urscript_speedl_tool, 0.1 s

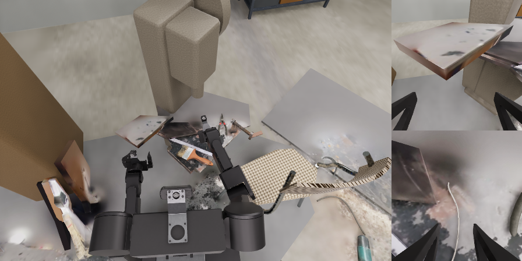R 49 1176 655, -15 86 49, 95 -1 30, 43. L -301 1148 524, -4 38 92, 100 -1 5, 99. Camera 1205, 0 86 50, 100 0 0

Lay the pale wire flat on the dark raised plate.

speedl(in_tool([-0.020, 0.006, 0.013, 0.00, 0.03, 0.00]), a=5) # right
rq_move(142) # right
speedl(in_tool([0.000, 0.000, 0.000, 0.00, 0.00, 0.00]), a=5) # left
rq_move(3) # left
